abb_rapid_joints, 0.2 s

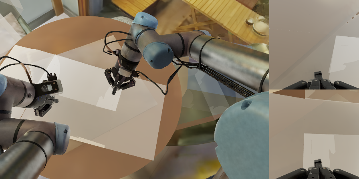R joints 86 -66 102 -108 -69 30, 518 -111 56, -27 37 -89, 61 78 14, 0. L joints 65 -68 120 -162 -104 94, 550 116 45, 18 -36 -91, 82 -46 34, 1. Camera 217 52 751, 36 -31 -88, -36 -91 18
T_ROB_R: MoveAbsJ [86.4,-66.2,102.4,-107.8,-69.3,29.7], vmax, fine, tool0;
T_ROB_R: g_MoveTo 0.0;
T_ROB_L: MoveAbsJ [64.7,-68.1,120.5,-161.8,-103.9,94.0], vmax, fine, tool0;
T_ROB_L: g_MoveTo 0.5;

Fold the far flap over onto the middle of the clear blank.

T_ROB_R: MoveAbsJ [86.5,-68.2,100.9,-104.6,-69.2,29.7], vmax, fine, tool0;
T_ROB_L: g_MoveTo 0.0;
